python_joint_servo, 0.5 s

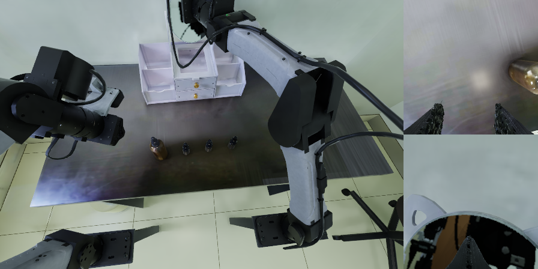R joints 22 136 128 -3 2 1, 651 -27 296, 93 32 -18, 32 -95 -2, 0. L joints -17 76 65 -60 -1 0, 278 199 166, 32 -8 -94, -30 -95 -2, 44. Camera 55 1 568, 44 -8 -90, -9 -99 4
right.servo_j([0.378, 2.366, 2.229, -0.047, 0.043, 0.020])
right.gripper.move(0.000)
left.servo_j([-0.292, 1.331, 1.140, -1.041, -0.016, 0.008])
left.gripper.move(0.044)

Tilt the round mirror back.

right.servo_j([0.372, 2.390, 2.253, -0.042, 0.037, 0.011])
left.servo_j([-0.285, 1.308, 1.132, -1.035, 0.002, 0.018])
